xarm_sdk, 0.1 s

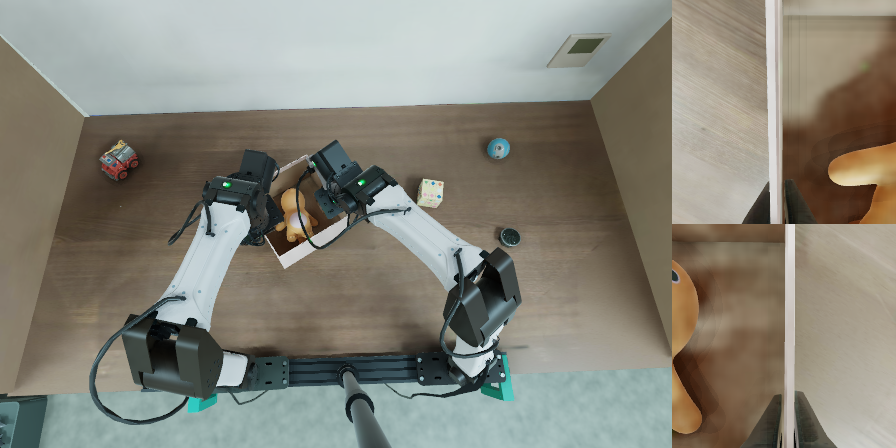R 387 35 162, 37 22 -90, 52 -86 1, 2. L 312 200 165, 13 8 -99, 52 -85 0, 2. Camera 60 39 903, 33 -1 -94, -3 -100 0
right.set_servo_cartesian([387.1, 34.7, 162.3, 179.5, -25.6, 31.4])
right.set_gripper_position(21)
left.set_servo_cartesian([312.5, 199.7, 165.1, -179.8, -8.8, 31.3])
left.set_gripper_position(21)

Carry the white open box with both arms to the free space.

right.set_servo_cartesian([354.7, 12.1, 161.3, 179.6, -25.1, 34.0])
right.set_gripper_position(0)
left.set_servo_cartesian([276.9, 175.7, 161.3, -179.5, -8.8, 33.8])
left.set_gripper_position(0)
